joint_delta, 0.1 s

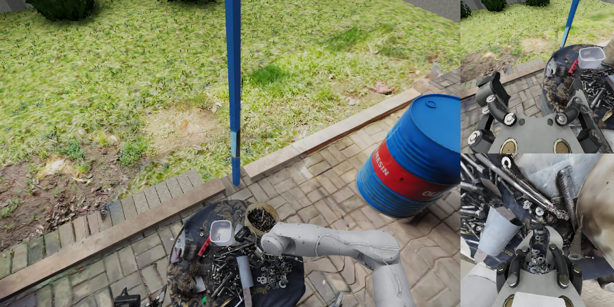R joints 6 -54 -11 -94 12 29 59, 440 -84 20, 12 24 -96, 48 -87 -16, 16. L joints 83 -83 -122 -127 50 -32 -63, 456 338 194, 92 -27 -28, -29 -96 0, 121. Camera 222 125 1115, 56 -23 -79, -38 -93 0

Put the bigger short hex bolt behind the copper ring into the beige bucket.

R543518517479511505538495
